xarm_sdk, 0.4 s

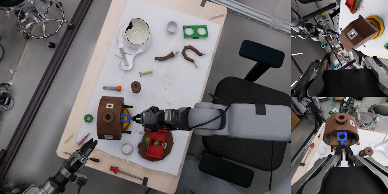R 447 -232 199, 59 40 -70, 57 -82 1, 9. L 511 -72 234, 1 -97 -26, 38 24 -89, 56. Camera 399 -233 1037, 8 -11 -99, -78 -62 1
right.set_servo_cartesian([446.6, -232.1, 198.7, 179.5, -45.4, 35.4])
right.set_gripper_position(80)
left.set_servo_cartesian([511.0, -72.5, 234.0, -106.1, 21.7, 174.6])
left.set_gripper_position(471)

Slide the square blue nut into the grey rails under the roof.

right.set_servo_cartesian([453.3, -225.6, 200.9, 179.6, -45.4, 35.4])
right.set_gripper_position(0)
left.set_servo_cartesian([510.9, -72.5, 234.0, -106.1, 21.7, 174.7])
left.set_gripper_position(475)
